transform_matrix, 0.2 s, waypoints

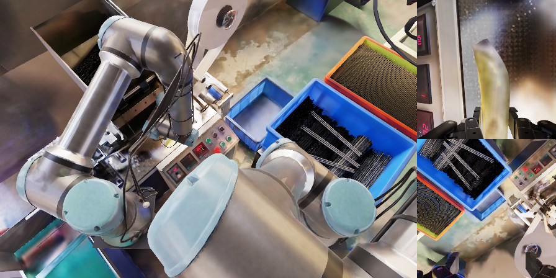R 372 -332 850, 47 -1 -88, 1 100 0, 88. L 483 211 30, 0 0 -100, 75 66 0, 38. Camera -100 17 1191, 43 2 -90, 1 -100 -2
right matrix: -0.881 0.009 0.473 0.372 0.006 1.000 -0.007 -0.332 -0.473 -0.003 -0.881 0.850; gripper: 0.088
left matrix: -0.658 0.753 -0.001 0.483 0.753 0.658 0.001 0.211 0.001 -0.001 -1.000 0.030; gripper: 0.038

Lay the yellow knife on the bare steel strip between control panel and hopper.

left matrix: -0.659 0.752 -0.002 0.493 0.752 0.659 -0.001 0.208 0.001 -0.003 -1.000 0.000; gripper: 0.023
